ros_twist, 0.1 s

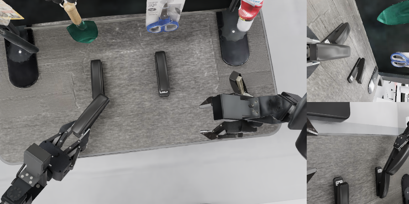R 392 -154 108, 8 62 -78, 99 -11 1, 55. L 407 150 76, 67 -60 -44, -67 -74 0, 29. Camera 291 -15 942, 19 -2 -98, -13 -99 0

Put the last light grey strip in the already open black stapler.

right_twist: {linear: {x: -0.011, y: -0.102, z: -0.025}, angular: {x: 0.04, y: 0.04, z: -0.13}}
right_gripper: {position: 0.056}
left_twist: {linear: {x: -0.001, y: 0.024, z: 0.000}, angular: {x: 0.00, y: 0.02, z: 0.15}}
left_gripper: {position: 0.000}
